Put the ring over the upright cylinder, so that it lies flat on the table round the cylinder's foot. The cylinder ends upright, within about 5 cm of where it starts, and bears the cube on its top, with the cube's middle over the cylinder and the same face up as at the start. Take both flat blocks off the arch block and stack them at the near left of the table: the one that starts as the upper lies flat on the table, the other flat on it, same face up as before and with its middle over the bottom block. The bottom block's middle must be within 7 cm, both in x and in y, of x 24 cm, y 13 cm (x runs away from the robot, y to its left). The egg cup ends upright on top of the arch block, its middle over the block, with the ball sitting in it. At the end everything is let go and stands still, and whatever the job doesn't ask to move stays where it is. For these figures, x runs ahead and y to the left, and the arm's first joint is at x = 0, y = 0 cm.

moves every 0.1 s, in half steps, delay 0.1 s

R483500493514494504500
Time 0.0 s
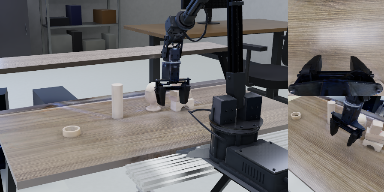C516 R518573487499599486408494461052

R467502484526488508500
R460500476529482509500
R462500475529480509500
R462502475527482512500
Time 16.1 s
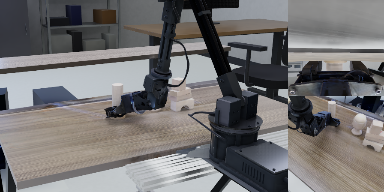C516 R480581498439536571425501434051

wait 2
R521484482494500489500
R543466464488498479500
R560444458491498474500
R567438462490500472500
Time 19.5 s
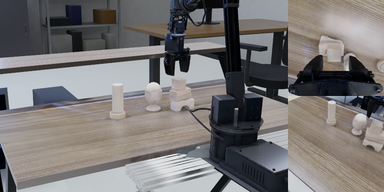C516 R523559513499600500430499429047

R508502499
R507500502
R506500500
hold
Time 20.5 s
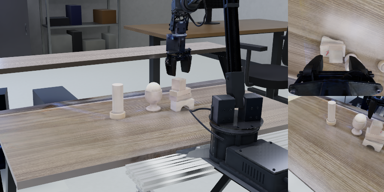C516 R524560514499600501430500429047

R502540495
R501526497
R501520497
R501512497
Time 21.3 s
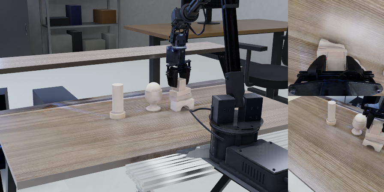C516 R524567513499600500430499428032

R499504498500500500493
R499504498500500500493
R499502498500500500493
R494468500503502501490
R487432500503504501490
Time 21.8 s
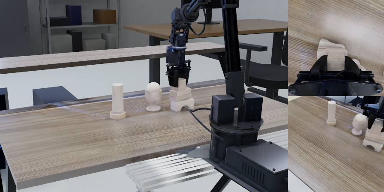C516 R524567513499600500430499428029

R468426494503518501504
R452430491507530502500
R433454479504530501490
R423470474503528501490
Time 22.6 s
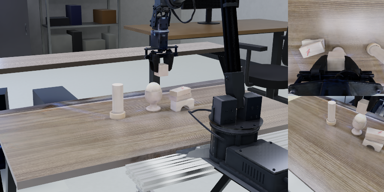C516 R510556507499600499409499458029

R442492478500514500504
R435488476500528500500
R445488481500516500490
R442490478500514500490
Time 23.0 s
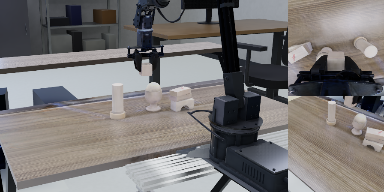C516 R500555503500600500404499473028

R437490477501524502504
R444492479501516502500
R451498481502512499490
R456500483501514502490
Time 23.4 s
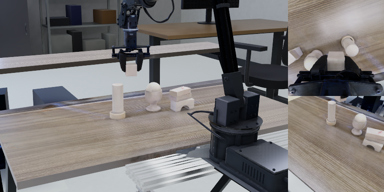C516 R490554500500600500401500487028

R459500485501512502504
R466500488501510502500
R469500490501506502490
R478496493
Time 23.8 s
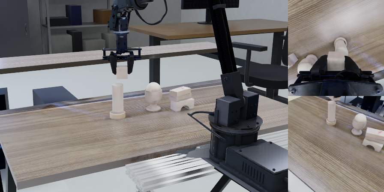C516 R485555498500600500400500496028

R485500493501502502504
R490504495
R492510494500500500490
R491510493
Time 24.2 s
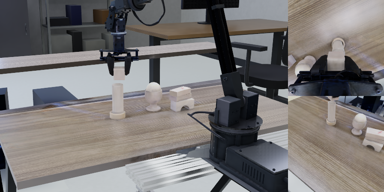C516 R484556497500600500400500497028

R493510492498500501504
R493506492
R494500496500502500490
R494498494
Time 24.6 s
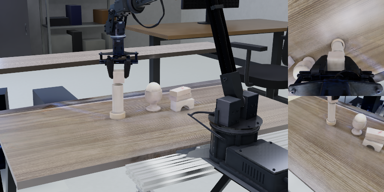C516 R483558497500600500400500497028

R494498494501500502504
R492496494
R492494496501500502490
R494496496
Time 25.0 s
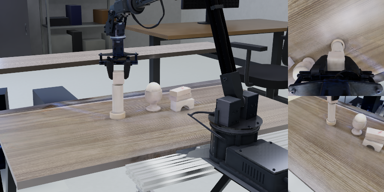C516 R483558497500600500400500498029

R497498497
R497498499498500501504
hold
R498500501500500500490
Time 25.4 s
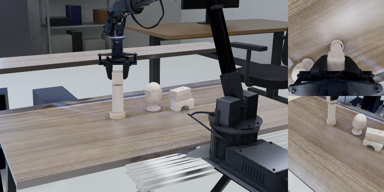C516 R483558496500600500400500498029

hold
R502504506
R505504513500504500504
R504504511
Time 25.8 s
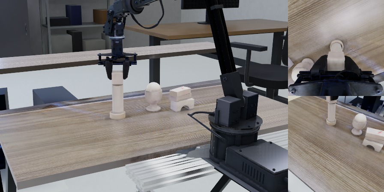C516 R483559496500600500400500498029

R503502508500502500490
R501500504500500500518
R501498504500500500519
R500498506501500502513
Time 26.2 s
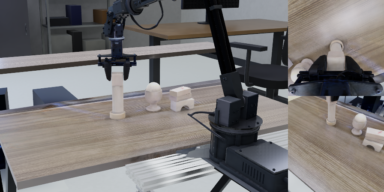C516 R482559496500600499400500498039

R502498506
hold
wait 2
R506466506500510500500
R510434509500518500500
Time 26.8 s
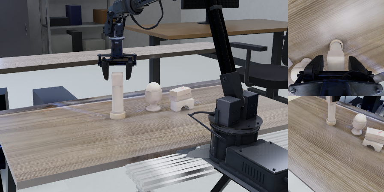C516 R482558497500600499400500499046

R523450535503524501500
R538478555503528501500
R542498553497528499500
R550504548499526498500
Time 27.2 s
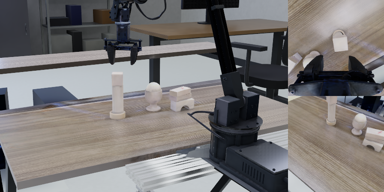C516 R487550504498600500401498515046

R557506544501526497500
R564504544503528497500
R570504537502528499500
R575504527502528499500
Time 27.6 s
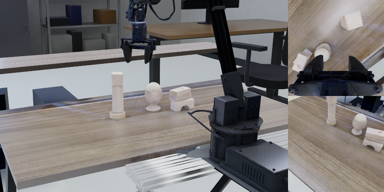C516 R497551512499600500405499532046

R573502521502528499500
R572516513501528497500
R574524506501530497500
R566528501499526498500
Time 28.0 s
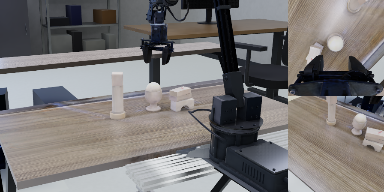C516 R510553516498600500413498549046

R556530496501522497500
R545532491501520497500
R538530489499516498500
R533522491499514498500
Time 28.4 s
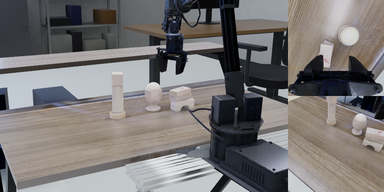C516 R520560516498600501422498562046

R526518491501512497500
R517510494501506497500
R511510496499504498500
R509512497
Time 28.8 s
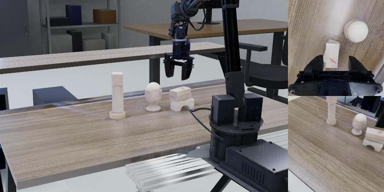C516 R523563515498600501426498567046

R509516495499504498500
R509518495497506499500
R511516494497506499500
R509516495
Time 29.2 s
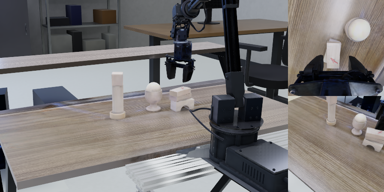C516 R524564515498600501428498569046

R506514494
R502508495
R503504497
R503506497
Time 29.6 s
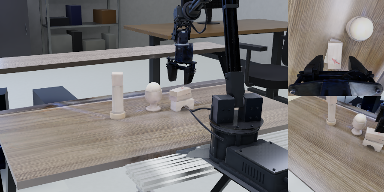C516 R525566514498600501428498570046

R503504497
R503504497
R504504499
hold
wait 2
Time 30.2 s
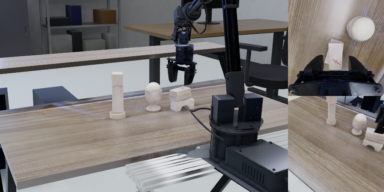C516 R525566514499600501429499570046

hold
R500518500499502498500
R498536501
R499536498
R499526496
R497510499
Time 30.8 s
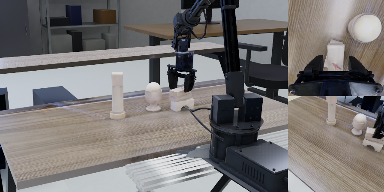C516 R526572514499600501430499571046

R497504499
hold
hold
R498500501501500502476
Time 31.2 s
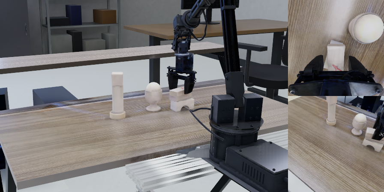C516 R526572514499600500430499571046

R498500501501500502476
R500500500500500500486
R499500498500500500493
R497500499500500500493
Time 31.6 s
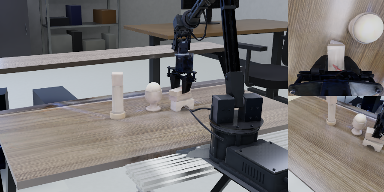C516 R526572514499600501430499571029

R500500500500500500493
R492472488
R485444475501498502490
R481446456
R476454443506496500490
R477468438504496501504
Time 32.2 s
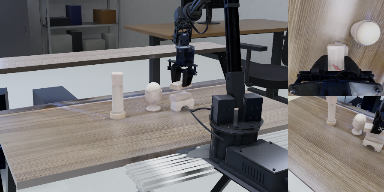C516 R525566509499600501430499572028

R471480440
R466490438503498501490
R463498441
R458506445502496499504
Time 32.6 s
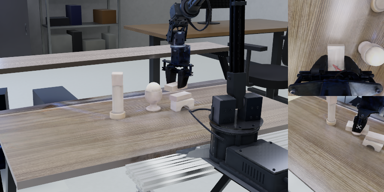C516 R520564496500600500430500572028

R453516444
R452520447501494502490
R455524450
R455528450500496500504
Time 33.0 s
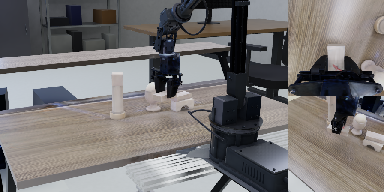C516 R513568485500600501430499571028

R452530447497496499500
R446528447498496501490
R444526449
R447524451497496499504
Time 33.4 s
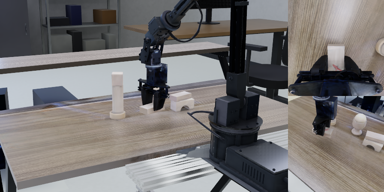C516 R504573476499600501431499572028

R443518456
R434510461501494502490
R431508465501494504490
R453502480
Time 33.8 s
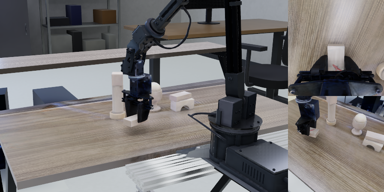C516 R494577468501600500430501572029

R461504486
R459508487
R459508485
R466506486
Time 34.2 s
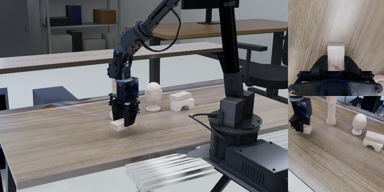C516 R487579465500600500429500571029

R471506489
R476504491
R483506493
R488508496500500500490
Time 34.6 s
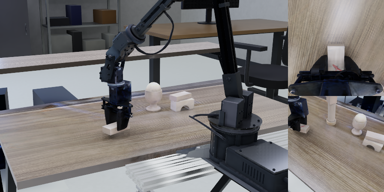C516 R483581464500600500429500570029

R492510494
R492512494500498500504
R494510496501498502490
R495504498501500502493
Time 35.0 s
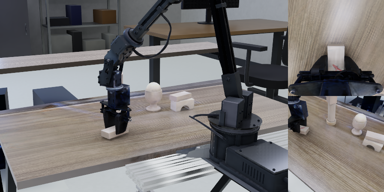C516 R482583463500600500429500571029

R495500498500500500494
R495498498500498500493
R497498497
R495498498
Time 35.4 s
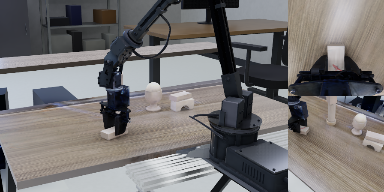C516 R482583463500600500430500571029

R495498498
R497498497
hold
hold
hold
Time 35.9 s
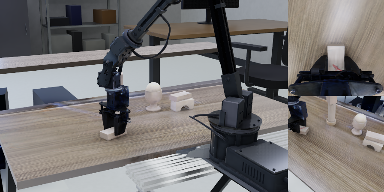C516 R482583463500600500429500571029

R498500501500500500518
R500500500500500500518
R500500500501500502513
hold
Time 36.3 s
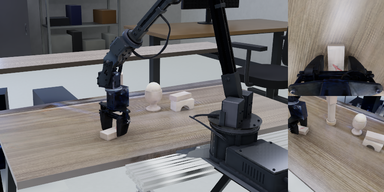C516 R482583463500600500429500570045

hold
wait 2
R507470508
R516440516503502501500
R543426525
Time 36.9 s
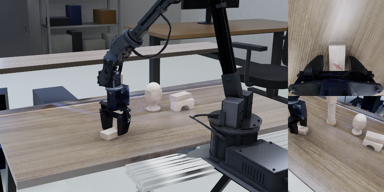C516 R483581462501600500429501570046

R566426532503504501500
R571440539501508502500
R569458540500506500500
R562468538502506499500
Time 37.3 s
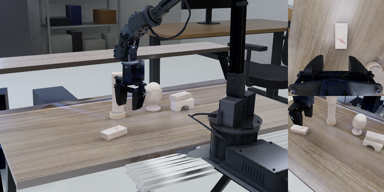C516 R492568468499600500430499571046

R559476543502506499500
R561480549502506499500
R560484551502508499500
R559494554499506498500
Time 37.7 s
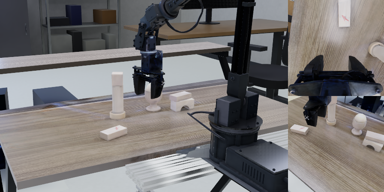C516 R503564476499600500431499572046

R556500559
R556504557499506498500
R554508558497508497500
R553506562497506499500
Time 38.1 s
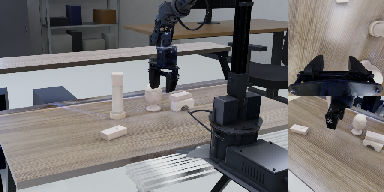C516 R512563486498600501432498573046

R552506558
R547510562499506498500
R540514567499506498500
R538516561
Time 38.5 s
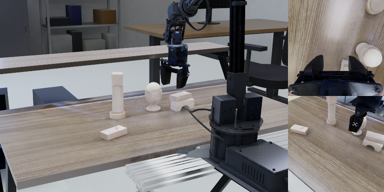C516 R519564498498600501433498575046

R527512535
R519512530
R518512534
R519512536499504498500
